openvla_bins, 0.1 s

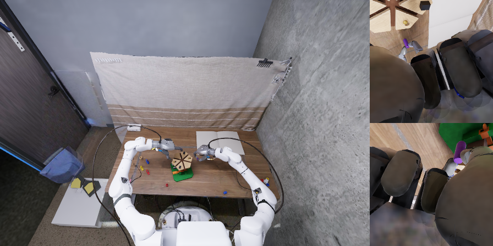R 103 297 1233, -31 73 61, 50 67 -55, 9, tips -10 -158 230, -7 -170 230, 4 -138 136, 28 -137 128, 36 -151 114. L -80 242 1154, 23 63 74, 80 -56 23, 92, tips -68 119 222, -69 224 220, -24 140 124, -1 144 121, 16 150 113. Camera 1317, 1 -67 -74

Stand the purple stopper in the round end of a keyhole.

123 125 126 129 128 128 0 128 128 128 128 128 128 128 128 128 128 128 128 128 128 128 128 128 128 128 128 128 252 128 128 128 128 128 128 128 128 128 128 128 128 128 128 128
